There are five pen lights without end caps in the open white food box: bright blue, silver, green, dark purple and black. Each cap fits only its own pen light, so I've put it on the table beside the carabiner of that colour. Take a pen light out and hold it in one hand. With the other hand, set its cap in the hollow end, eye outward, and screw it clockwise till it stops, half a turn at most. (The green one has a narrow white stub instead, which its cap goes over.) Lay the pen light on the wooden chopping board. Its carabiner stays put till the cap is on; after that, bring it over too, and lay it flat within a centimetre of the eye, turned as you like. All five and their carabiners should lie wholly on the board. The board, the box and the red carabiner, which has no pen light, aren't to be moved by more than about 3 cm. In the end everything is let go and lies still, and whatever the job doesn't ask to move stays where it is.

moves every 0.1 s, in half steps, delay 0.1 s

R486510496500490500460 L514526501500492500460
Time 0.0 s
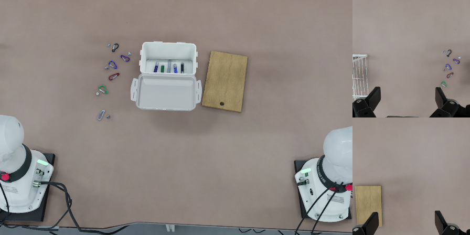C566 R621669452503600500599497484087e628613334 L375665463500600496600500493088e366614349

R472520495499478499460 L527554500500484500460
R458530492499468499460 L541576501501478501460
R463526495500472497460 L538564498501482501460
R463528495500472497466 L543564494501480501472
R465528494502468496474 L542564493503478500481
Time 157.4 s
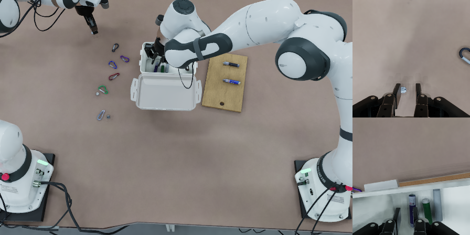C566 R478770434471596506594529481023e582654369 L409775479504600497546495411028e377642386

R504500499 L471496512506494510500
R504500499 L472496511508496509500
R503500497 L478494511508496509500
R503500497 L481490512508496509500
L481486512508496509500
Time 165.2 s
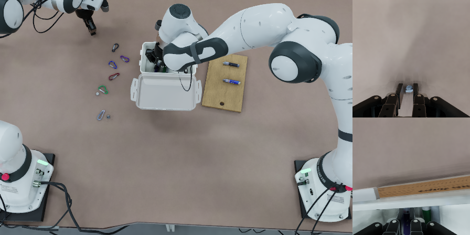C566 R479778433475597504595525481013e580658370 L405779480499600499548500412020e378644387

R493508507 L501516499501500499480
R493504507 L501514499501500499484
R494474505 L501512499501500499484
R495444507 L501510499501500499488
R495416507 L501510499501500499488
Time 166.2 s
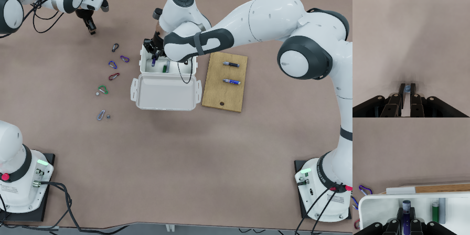C566 R478762437470595507595531493013e585652369 L406778481500600500549500413012e378643386

R530452489507462505490 L547416475499480487490
R526452490509460508490 L562416461497472481490
R522452491509464508490 L565430453497470479490
R524452494511464509490 L569438445494466476490
R526450496514462509490 L570442440493464474490
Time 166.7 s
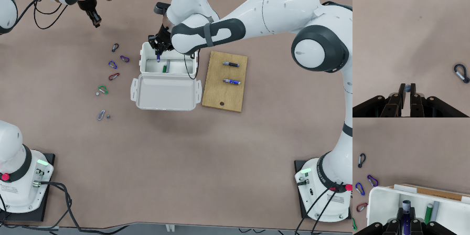C566 R481756438465594505593534513013e591647371 L415765479506600501561497421012e378637382

R524452494512464508490 L563446444494466476490
R527452495514464509490 L566442444494466476490
R529452496514464509490 L567438443493464474490
R529456496514466509490 L563442447493466477490
R530456498514466509490 L564440449492466475490
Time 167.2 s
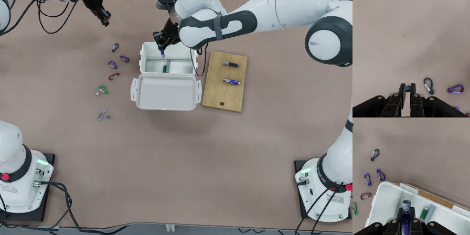C566 R485750439459591504586537535013e598644372 L428756473519598500575486436012e378632376

R531456496514464509490 L566438447492464475490
R529458496514468509490 L561444451490466477490
R530456498515466511490 L561442448490466477490
R530454498516466509490 L564440449489464475490
R529458496516468509490 L558444451489466478490
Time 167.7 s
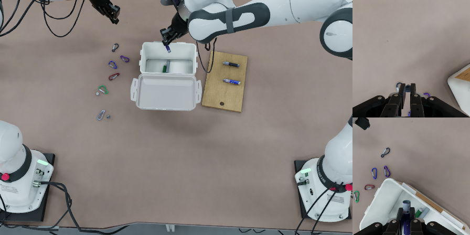C566 R489745441453588504575537554013e606641374 L441746467531595499584473453012e378627371

R529458496516468509490 L560440450487466477490
R529458496516466509490 L563438450487466477490
R526460496516470509490 L557444452487468479490
R526462496516468509490 L558442451486468478490
R523464496518468511490 L563440450484466476490
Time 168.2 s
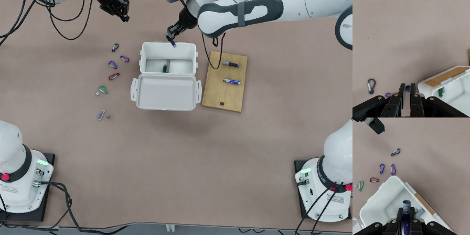C566 R493739443448585503562535570013e613640375 L453737462541591499587460472012e379624366

R520466496516470509490 L557444452484468479490
R517468495518470511490 L557442452483468478490
R516472497521468511490 L558440451483466478490
R513474497519470512490 L554444455483468478490
R510478496519470512490 L555444454481468479490
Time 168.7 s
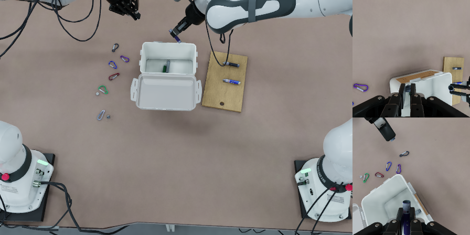C566 R497735443444582503547529584013e620639376 L466727455553585498585447493012e380621362

R507480499519468512490 L557442455480468478490
R504482499519470512490 L551446458481470479490
R501482501520468514490 L554444458479468479490
R501482501522470515490 L549446459479468479490
R501484501519472515490 L545450463480470480490
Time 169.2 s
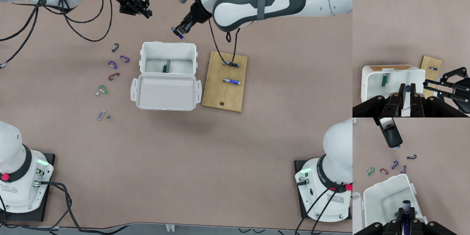C566 R499732444439579503530520593013e626639377 L478717450562578497578439515012e380619358

R503484500520472514490 L540464467481474482490
R503484500520470514490 L533478474484476485490
R501482501520472514490 L530488479487478485490
R500484500513480512490 L518496487491482490490
R499486499512482511490 L510504494496486493490
